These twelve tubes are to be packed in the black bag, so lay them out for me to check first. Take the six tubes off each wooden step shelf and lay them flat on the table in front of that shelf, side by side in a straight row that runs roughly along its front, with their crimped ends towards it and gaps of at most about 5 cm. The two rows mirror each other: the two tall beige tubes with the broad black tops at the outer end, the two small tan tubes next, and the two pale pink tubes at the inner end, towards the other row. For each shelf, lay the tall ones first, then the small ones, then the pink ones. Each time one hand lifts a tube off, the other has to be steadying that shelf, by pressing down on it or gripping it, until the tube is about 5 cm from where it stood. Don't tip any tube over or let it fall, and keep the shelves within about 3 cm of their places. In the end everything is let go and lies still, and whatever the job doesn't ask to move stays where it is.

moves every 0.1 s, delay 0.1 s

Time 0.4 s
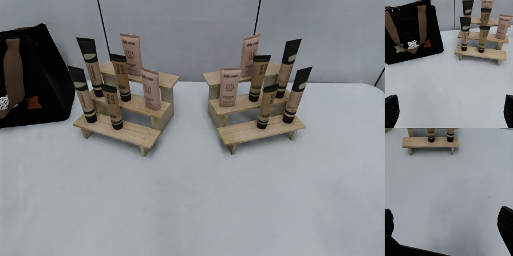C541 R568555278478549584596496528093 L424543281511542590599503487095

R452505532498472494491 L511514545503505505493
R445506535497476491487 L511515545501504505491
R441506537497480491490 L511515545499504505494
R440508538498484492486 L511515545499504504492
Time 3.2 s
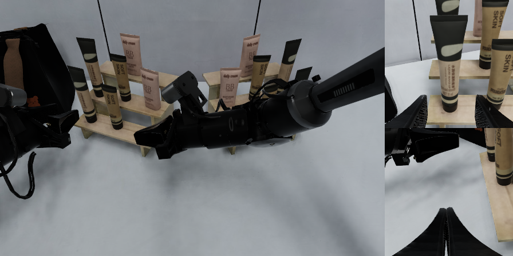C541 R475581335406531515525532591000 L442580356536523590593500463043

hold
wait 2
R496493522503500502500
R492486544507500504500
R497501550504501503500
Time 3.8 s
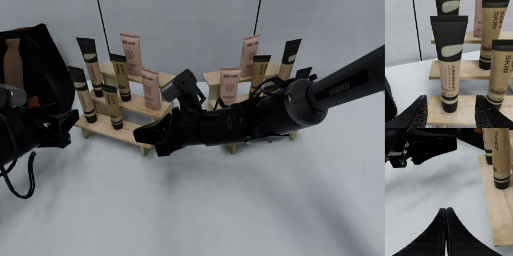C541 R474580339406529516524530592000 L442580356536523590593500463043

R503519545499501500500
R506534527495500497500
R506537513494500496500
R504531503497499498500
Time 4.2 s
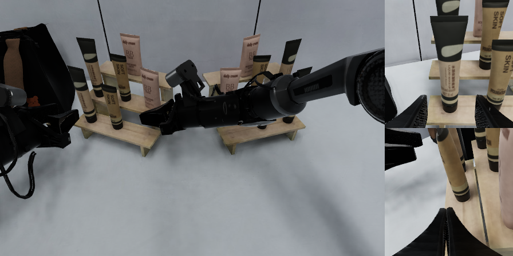C541 R476588353406530517526532591000 L442580356536523590593500463043

R501524500
R499518499
R500514501
R501513502
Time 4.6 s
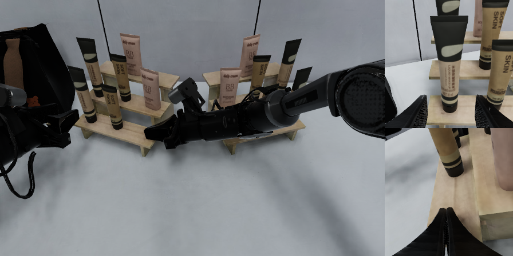C541 R476595352406531514525533591000 L442580356536523590593500463043

R502515502
R502515501
R502515501499502497500
R502515500498502496500
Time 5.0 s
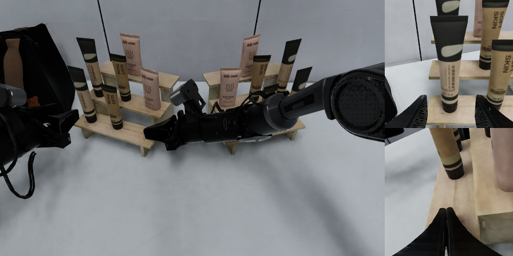C541 R476595353405527514523532592000 L442580356536523590593500463043

R503516500498502496500
R503515501498502496500
R503515501498502496500
R502515500498502496500
R502514500498502497500
R503513500498502497500 L504496519504500499500
R503513501498502497500 L509492538508500499500
R503514500499502497500 L511502538506500499500
R503513500498502497500 L513514528501500498500
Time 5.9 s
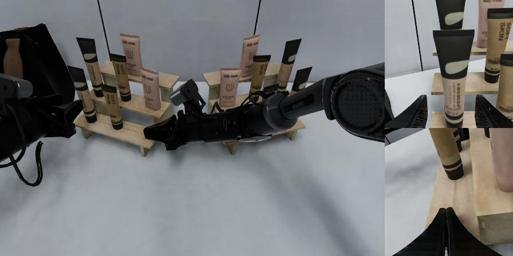C541 R476595353405527514523532592000 L444578365537516592593502462043

R503514500498502497500 L510521515497500499500
R503513500498502497500 L508520510496500499500
R503513500498502497500 L505514507496499500500
R503513500499502496500 L503510505497499500500
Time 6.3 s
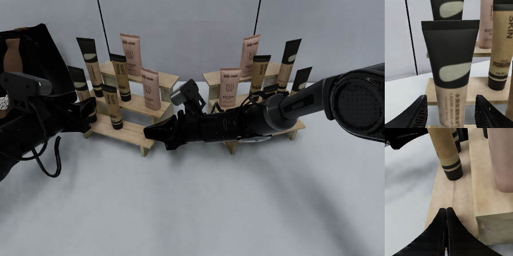C541 R476595353405526515523532592000 L447583370538517591592501461043

R504513500499501496500 L502507503
R504513500499501496500 L501506501
R504513500499502496500 L501506500
R503513499498501496500 L500506500
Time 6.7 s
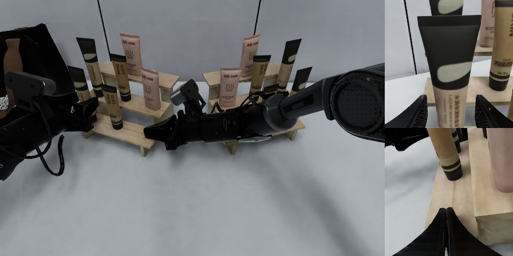C541 R476595353405526515523532592000 L447583370538517591592501461043

R503513499499501496500 L500506500
R503513500498501496500 L500505500498499500460
R503513500498501496500 L500503500499499500460
R503513500498502496500 L500501500499500500471
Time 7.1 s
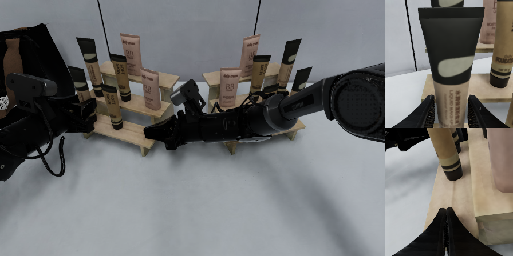C541 R476595353405526515523532592000 L447584370537518591593500462030

R503513500499502497500 L500501500499500500471
R504513500499501496500 L500502500500500500471
R504513500499501496500 L497491494497499503490
R503513499499501496500 L493480489494499505490
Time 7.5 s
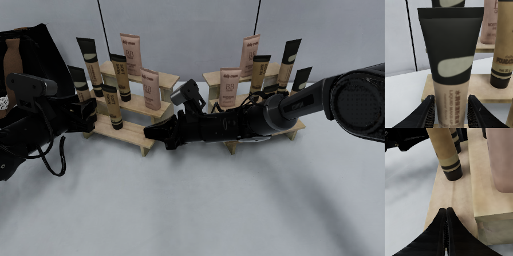C541 R475595353405526515523532592000 L447584370537519591593500463030

R503513499499501496500 L487487484487497511490
R503513499499501496500 L482495483483495516490
R503513499499501496500 L478505483479495519490
R503513499499501496500 L476509483477495520490
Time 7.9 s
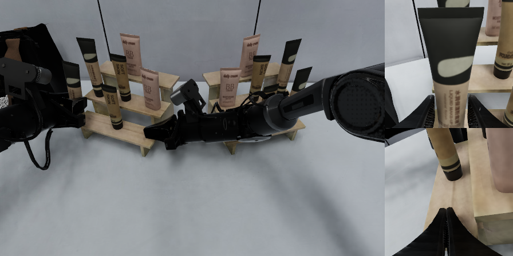C541 R475595353405526515523532592000 L443582366530537588594506466030

R504513500499501496500 L476509484476495519490
R504513500499501496500 L477506486477496518490
R503513499499501496500 L478505486476497516490
R503513499499501496500 L478505485475497514490
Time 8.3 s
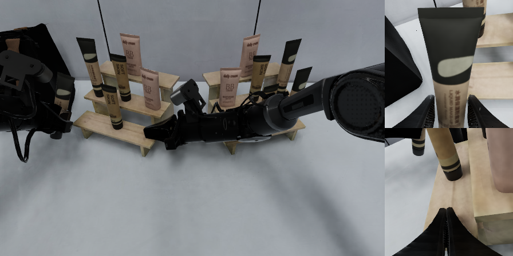C541 R475595353405526515523532592000 L435587360514566574593516467030

R503513499499501496500 L477506484474497512490
R504513499499501496500 L478506484473498512490
R504513499499501496500 L478508484472498509490
R503513499499501496500 L477511483470497508490
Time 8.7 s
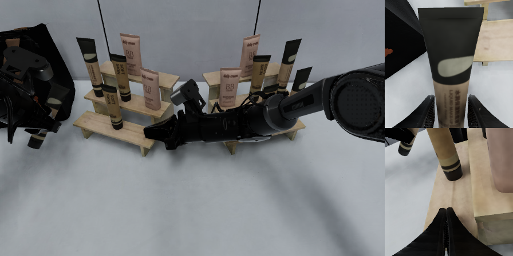C541 R475595353405526515523532592000 L428590355501586550592519465030

R503513499499501496500 L477514481469497506490
R503513499499501496500 L476515479468497504490
R504513500499501496500 L477518469464496502490
R504513500499501496500 L477521458459496501490
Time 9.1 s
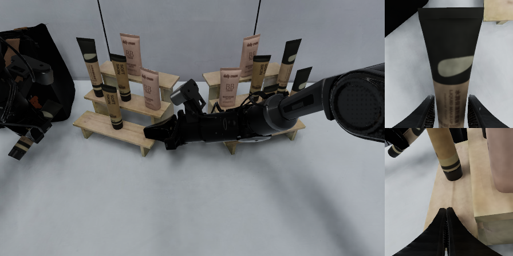C541 R475595353405526515523532592000 L421594349494598517592513462030

R503513499499501496500 L483529463468497499490
R503513499499501496500 L488535473478499498490
R503513499499501496500 L494528487490500499490
R503513499499501496500 L496519496496501499490
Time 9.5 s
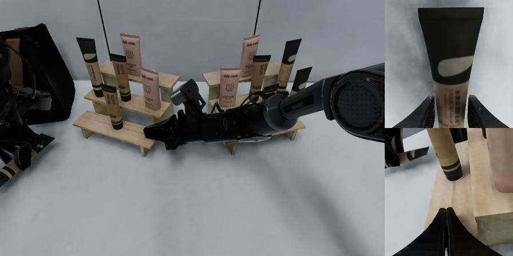C541 R475595353405526515523532592000 L416605338494598483593500464030

R503513499499501496500 L497507501
R504513500499501496500 L497502502
R504513500499501496500 L498500502
R503513500499501496500 L498500502
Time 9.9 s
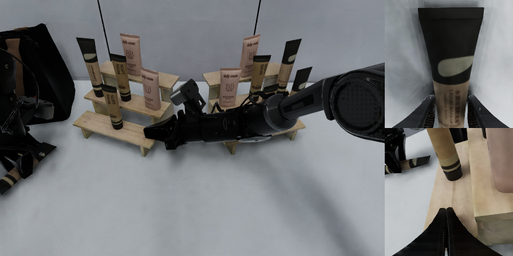C541 R475595353405526515523532592000 L416608337494598480593499463030

R503513499499501496500 L497500502
R503513499499501496500 L497500502
R503513499499501496500 L498500501
R503513499499501496500 L498500501
R504513499499501496500
R504513500499501496500
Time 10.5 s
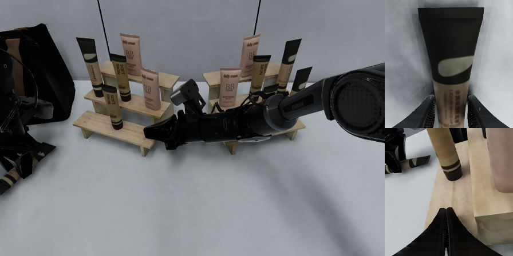C541 R475595353405526515523532592000 L416608337494598481593498463030

R503513499499501496500 L500500500500500500514
R503513499499501496500 L501500500500500500509
R503513499499501496500 L501487500501500500506
R504513499499501496500 L502473499
R504513500499501496500 L507466512514502502500
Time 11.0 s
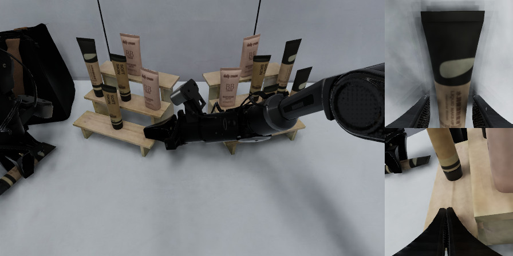C541 R475595353405526515523532592000 L416606338494598482593499463038

R504513500499501496500 L513464525527504503500
R503513499499501496500 L517469527533506503500
R503513499499501496500 L520474526535507503500
R503513499499501496500 L521476521534507501500
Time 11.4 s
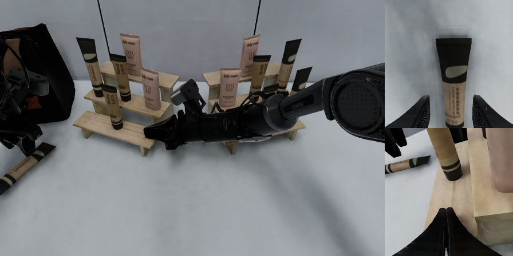C541 R475595353405526515523532592000 L419596344493599509591510461038

R503513499499501496500 L522476520533506498500
R503513499499501496500 L523475521533506495500
R504513499499501496500 L524473521533507493500
R504513500499501496500 L525472520533507490500
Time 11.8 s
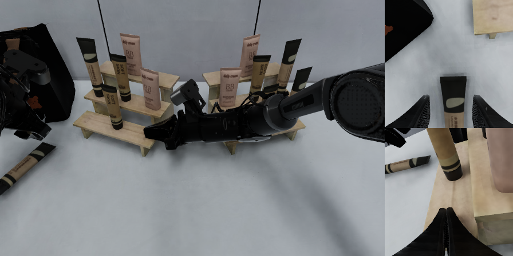C541 R475595353405526515523532592000 L425589352497589545589523461038

R504513500499501496500 L526471519532508488500
R503513499499501496500 L526471518531508484500
R503513499499501496500 L525470517529508482500
R503513499499501496500 L524470516527509480500
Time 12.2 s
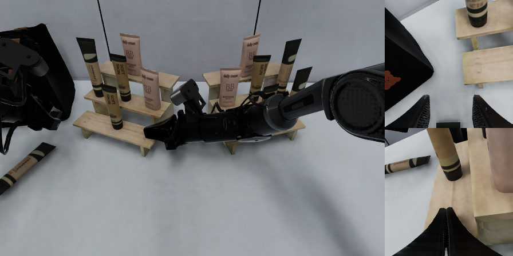C541 R475595353405526515523532592000 L433581358513567573589524462038

R503513499499501496500 L524471515525509479500
R503513499499501496500 L523473516524510477500
R503513499499501496500 L523474516522511476500
R504513500499501496500 L519486513516512477500
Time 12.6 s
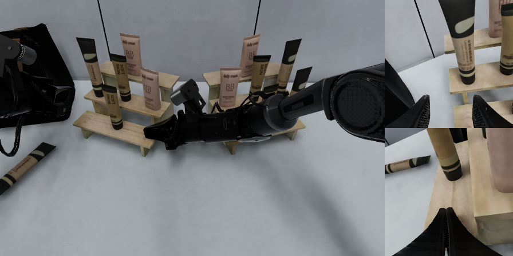C541 R475595353405526515523532592000 L439572365532538587590515460038

R504513500499501496500 L516498509511511478500
R503513499499501496500 L511501505505508485500
R503513499499501496500 L508500501502505492500
R503513499499501496500 L505497500501503496500
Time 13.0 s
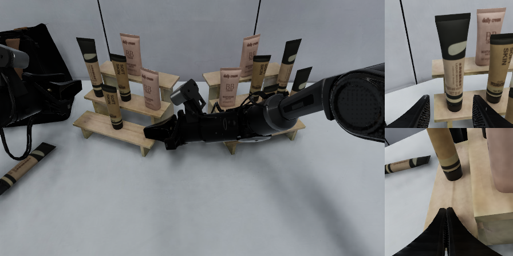C541 R475595353405526515523532592000 L444571368546520586588502453038

R503513499499501496500 L504497500
R504513499499501496500 L504499500
R504513500499501496500 L504500500
R504513500499501496500 L503500499
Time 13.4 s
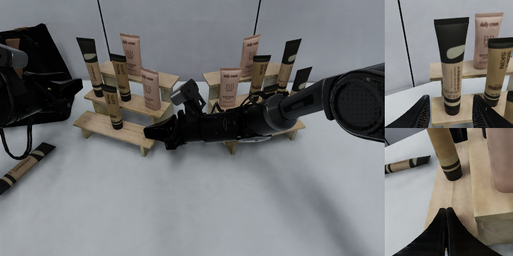C541 R475595353405526515523532592000 L444570369548519586587500452038

R503513499499501496500 L502499499
R503513499499501496500
R503513499499501496500
R503513499499501496500
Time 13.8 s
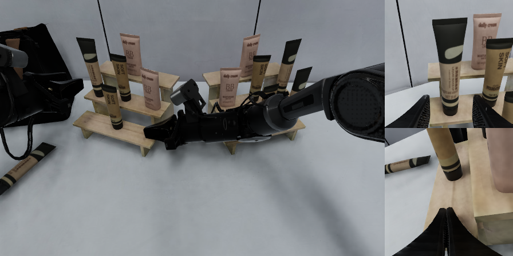C541 R475595353405526515523532592000 L444570368548518586587499451038

R503513499499501496500
R504513499499501496500 L506494518503501501500
R504513500499501496500 L512489535506502501500
R503513499499501496500 L516500535503502501500
R503513499499501496500 L519516525498503501500
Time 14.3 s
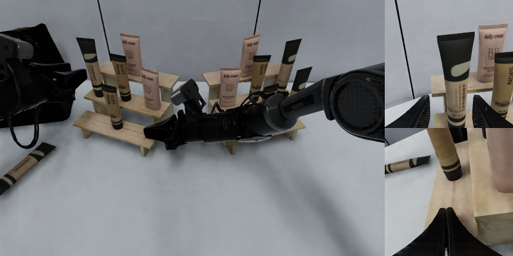C541 R475595353405526515523532592000 L446567375549514586587502450038

R503513499499501496500 L516524515494502501500
R504513500499501496500 L513523510494500500500
R503513499499501496500 L509515507496500500500
R503513499499501496500 L506508505
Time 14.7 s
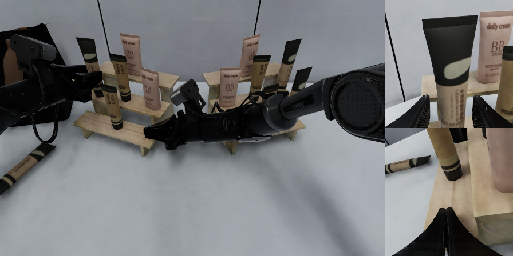C541 R475595353405526515523532592000 L451573381552517584585501447038

R503513499499501496500 L502504504
R504513500499501496500 L501502503
R504513500499501496500 L501502502
R503513499499501496500 L501503501
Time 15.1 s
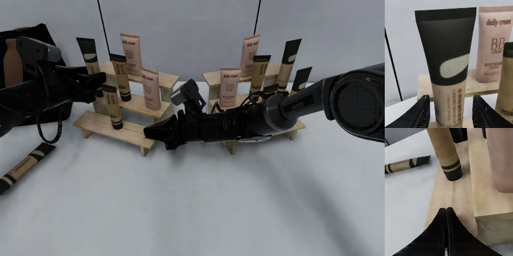C541 R475595353405526515523532592000 L452574381552517584585501447038

R503513499499501496500 L501503501
R503513499499501496500 L501503501498499501461
R503513499499501496500 L500502501498499500461
R503513499499501496500 L500501501499499500472
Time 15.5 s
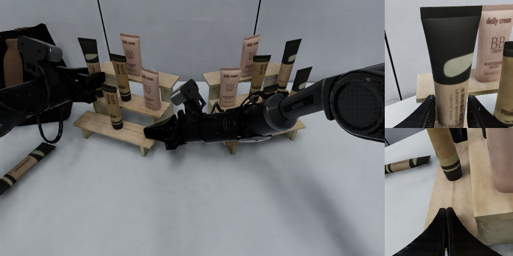C541 R475595353405526515523532592000 L452575382552518584585500447029

R504513500499501496500 L499501500499499500472
R504513500499501496500 L499501500500499501472
R503513499499501496500 L497491494498498503490
R503513499499501496500 L494481488496497505490
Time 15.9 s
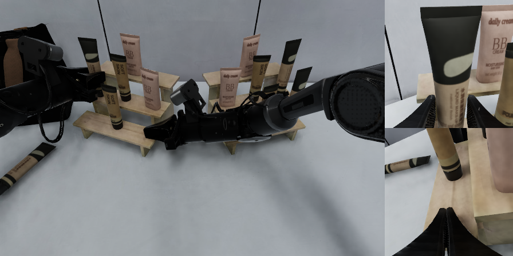C541 R475595353405526515523532592000 L452575382551519584586500448028

R503513499499501496500 L490490480490493512490
R503513499499501496500 L488499476487491516490
R503513499499501496500 L487511472483490520490
R504513500499501496500 L484518471481490521490
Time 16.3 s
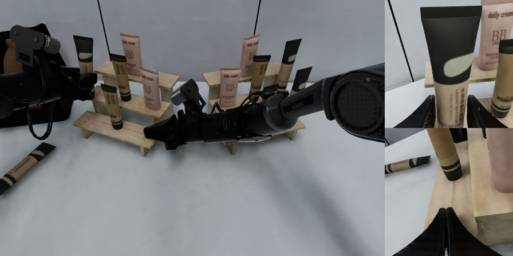C541 R475595353405526515523532592000 L449574376540536584589506455028

R504513500499501496500 L483517471480491520490
R503513499499501496500 L483515472480492519490
R503513499499501496500 L484513473479494517490
R503513499499501496500 L485513474477495516490
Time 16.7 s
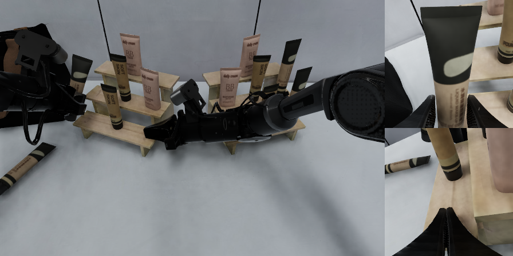C541 R475595353405526515523532592000 L443581366520563575591517461028

R503513499499501496500 L485511476476495514490
R503513499499501496500 L485510476475496512490
R504513500499501496500 L486512475474497509490
R504513500499501496500 L487514475473497507490
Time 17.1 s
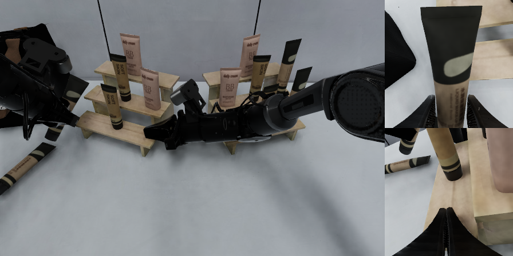C541 R475595353405526515523532592000 L437586356504584553590520462028

R504513499499501496500 L487517474472498504490
R503513499499501496500 L486519473470498502490
R503513499499501496500 L486519473470498500490
R503513499499501496500 L484519474469497498490
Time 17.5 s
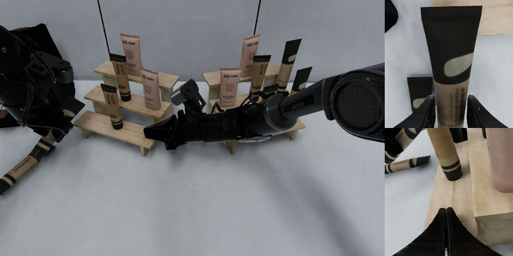C541 R475595353405526515523532592000 L434592347499597523591511459028

R503513499499501496500 L485521467467497495490
R503513499499501496500 L485524460465498494490
R504513500499501496500 L489528468474499494490
R504513500499501496500 L493531479483499495490
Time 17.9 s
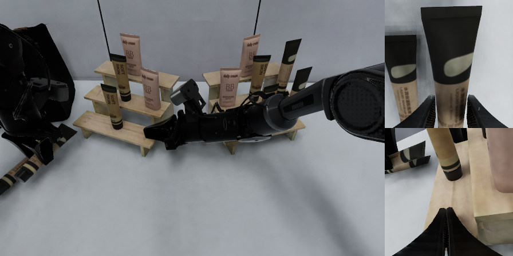C541 R475595353405526515523532592000 L429601334503598483592490463028

R504513499499501496500 L496524492493500497490
R503513499499501496500 L497516499
R503513499499501496500 L497508502
R503513499499501496500 L497504502
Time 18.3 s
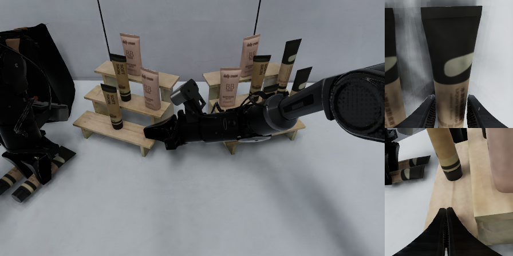C541 R475595353405526515523532592000 L429607332506597476592486464028

R503513499499501496500 L497502501
R503513499499501496500 L497502501
R504513500499501496500 L498502500
R504513500499501496500 L498502500
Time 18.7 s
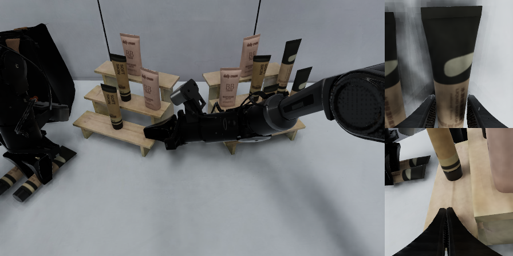C541 R475595353405526515523532592000 L429607332506597477592486464028

R504513499499501496500 L498501500
R503513499499501496500 L498501500
R503513499499501496500
R503513499499501496500
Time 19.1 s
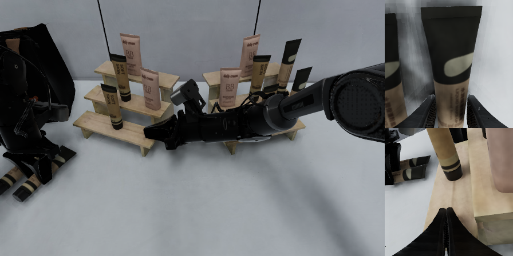C541 R475595353405526515523532592000 L428607332506597477592486463028

R503513499499501496500
R503513499499501496500
R504513499499501496500 L500500500500500500514
R504513500499501496500 L500499500500500500509
R503513499499501496500 L501487500500500500506
R503513499499501496500 L501474499
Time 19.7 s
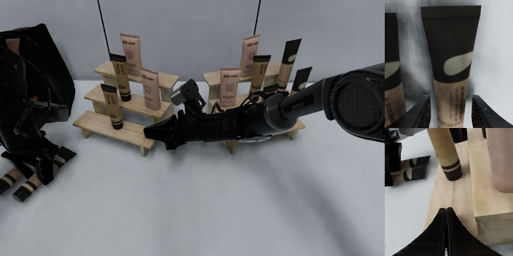C541 R475595353405526515523532592000 L428607332506597477592486463037

R503513499499501496500 L506468502509500501500
R504513499499501496500 L510467507519500502500
R504513500499501496500 L515473519531500501500
R503513499499501496500 L518479531540501501500
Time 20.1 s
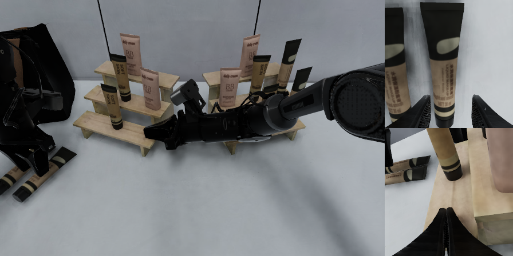C541 R475595353405526515523532592000 L430598333506599492592491462037

R503513499499501496500 L519481530541501500500
R503513499499501496500 L519480525538502499500
R504513499499501496500 L520478519535502496500
R504513500499501496500 L520477517535502495500
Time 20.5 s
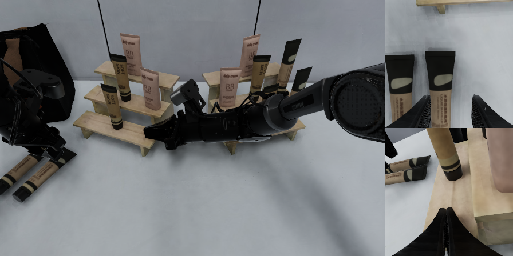C541 R475595353405526515523532592000 L435594340507596528592505460037

R503513499499501496500 L521475516535502493500
R503513499499501496500 L523474516535502491500
R503513499499501496500 L525473516534503489500
R503513499499501496500 L525471515533503488500
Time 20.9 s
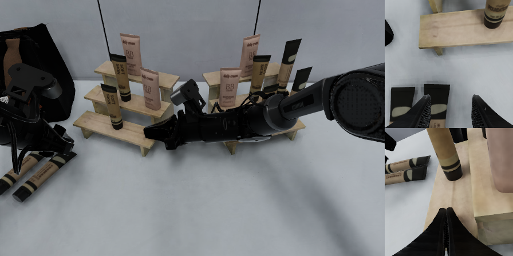C541 R475595353405526515523532592000 L441589344514579560592512462037

R504513499499501496500 L525471513532503486504
R504513500499501496500 L526471512531504484500
R503513499499501496500 L527474510529505482500
R503513499499501496500 L527475508527506481500
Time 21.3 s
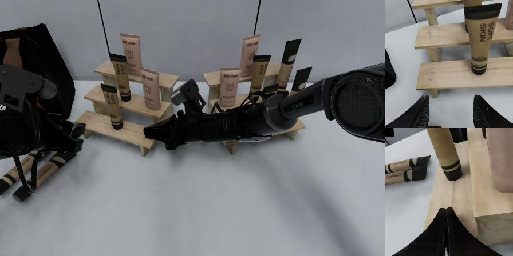C541 R475595353405526515523532592000 L448581349526547584593511465040

R503513499499501496500 L526486506521506482500
R504513500499501496500 L525497503516506483500
R504513499499501496500 L519501501509505488500
R503513499499501496500 L513498499505504493500
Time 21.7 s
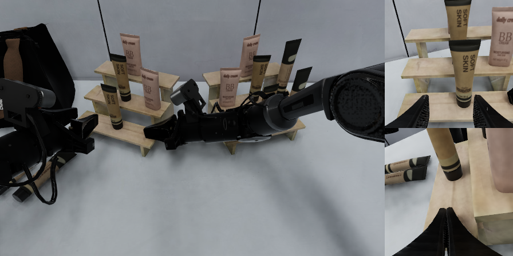C541 R475595353405526515523532592000 L454580351535527590593503463040

R503513499499501496500 L509496499503503496500
R503513499499501496500 L508496499502503498500
R504513500499501496500 L508497498501502498500
R504513499499501496500 L508497498501502498500
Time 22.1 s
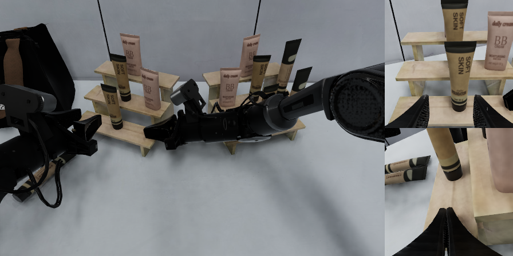C541 R475595353405526515523532592000 L455579351537524590593501462040

R503513499499501496500 L506497499
R503513499499501496500 L503498499
R503513499499501496500
R504513499499501496500
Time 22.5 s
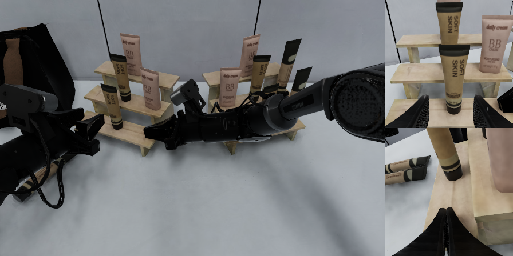C541 R475595353405526515523532592000 L456579351538523590592500461040

R504513499499501496500
R504513500499501496500
R503513499499501496500
R503513499499501496500 L508496519504500499500
R503513499499501496500 L515492537508499497500
R503513499499501496500 L517500538507499497500
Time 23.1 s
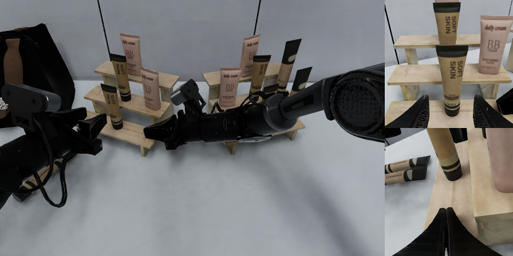C541 R475595353405526515523532592000 L458579353539521590592500460040

R503513499499501496500 L513511530503498498500
R504513500499501496500 L507516519499497500500
R504513499499501496500 L503514514498498500500
R503513499499501496500 L501507511
